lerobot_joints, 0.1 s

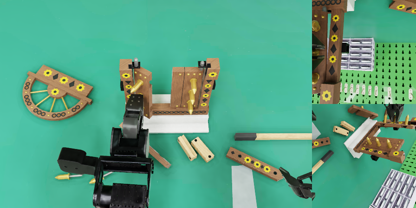R joints 13 -70 10 -136 -51 35 -5, 422 -208 184, 69 44 -57, 65 -73 22, 104. L joints -4 19 -45 -103 105 -43 9, 538 100 157, 99 -7 -12, 12 1 99, 11. Camera 140 55 832, 50 0 -86, 1 -100 0
{"right_j1.pos": 13.0, "right_j2.pos": -70.3, "right_j3.pos": 9.8, "right_j4.pos": -135.7, "right_j5.pos": -51.3, "right_j6.pos": 34.9, "right_j7.pos": -4.9, "right_grip.pos": 100, "left_j1.pos": -3.5, "left_j2.pos": 18.7, "left_j3.pos": -45.1, "left_j4.pos": -102.7, "left_j5.pos": 105.4, "left_j6.pos": -42.6, "left_j7.pos": 9.4, "left_grip.pos": 10}

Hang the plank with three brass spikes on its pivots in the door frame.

{"right_j1.pos": 13.0, "right_j2.pos": -70.3, "right_j3.pos": 9.8, "right_j4.pos": -135.7, "right_j5.pos": -51.3, "right_j6.pos": 34.9, "right_j7.pos": -4.9, "right_grip.pos": 100, "left_j1.pos": -3.5, "left_j2.pos": 18.5, "left_j3.pos": -44.8, "left_j4.pos": -101.9, "left_j5.pos": 106.2, "left_j6.pos": -42.1, "left_j7.pos": 7.3, "left_grip.pos": 0}
